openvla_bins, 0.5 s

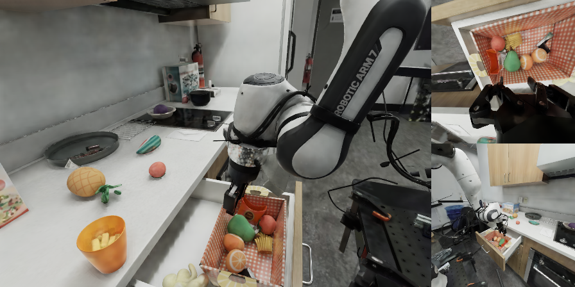R 55 162 576, -9 81 58, -47 48 -74, 68. Camera 577, -4 -90 -44

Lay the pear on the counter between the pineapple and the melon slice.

137 144 132 136 119 116 194
